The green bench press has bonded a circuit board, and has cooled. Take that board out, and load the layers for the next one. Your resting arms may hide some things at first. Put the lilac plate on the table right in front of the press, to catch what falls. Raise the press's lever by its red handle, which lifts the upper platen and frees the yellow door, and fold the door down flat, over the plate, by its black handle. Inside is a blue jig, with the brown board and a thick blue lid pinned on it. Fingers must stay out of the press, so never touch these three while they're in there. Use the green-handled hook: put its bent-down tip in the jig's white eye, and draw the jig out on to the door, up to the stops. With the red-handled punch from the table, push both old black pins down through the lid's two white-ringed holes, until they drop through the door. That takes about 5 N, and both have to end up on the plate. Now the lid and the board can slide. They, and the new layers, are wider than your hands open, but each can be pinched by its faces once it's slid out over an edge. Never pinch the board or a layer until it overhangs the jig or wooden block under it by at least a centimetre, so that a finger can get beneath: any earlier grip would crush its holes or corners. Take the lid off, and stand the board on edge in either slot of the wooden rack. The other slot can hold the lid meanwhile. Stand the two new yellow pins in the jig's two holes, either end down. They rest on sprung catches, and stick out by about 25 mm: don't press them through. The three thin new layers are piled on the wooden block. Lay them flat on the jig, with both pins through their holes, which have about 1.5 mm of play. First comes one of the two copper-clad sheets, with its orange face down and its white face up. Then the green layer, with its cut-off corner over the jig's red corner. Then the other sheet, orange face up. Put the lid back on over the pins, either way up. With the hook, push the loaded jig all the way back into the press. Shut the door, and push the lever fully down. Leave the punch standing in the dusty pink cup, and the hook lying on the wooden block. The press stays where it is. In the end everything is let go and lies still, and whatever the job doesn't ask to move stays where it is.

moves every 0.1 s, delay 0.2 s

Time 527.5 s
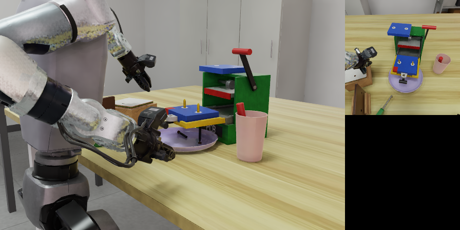C513 R496554413550550571419500558021e442505360 L480537518552579534509456589020e417500498

L494502512487483491500
L493504512487483491500
L493503512487483491500
L493503512487483491500
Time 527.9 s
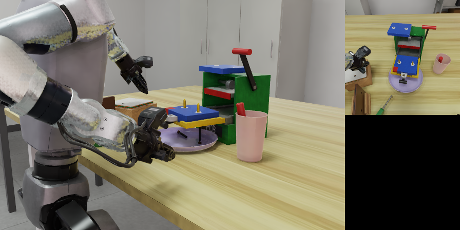C513 R496554413550550571419500558021e442505360 L477540522552580531487471595020e416505496

L495500509492489493500
L497501506496493496500e495499500
L499503504498496497500e495497500
L500506502498497497500
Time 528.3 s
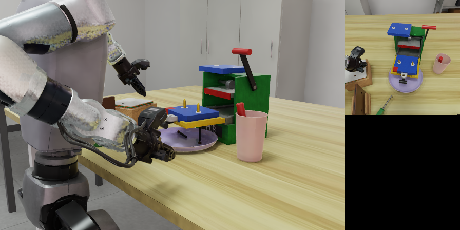C513 R496554413550550571419500558021e442505360 L475542525553580530469486594020e415509494

L500506501498498497500
L500505501498498498500
L500505501498498498500
L500505501498498498500
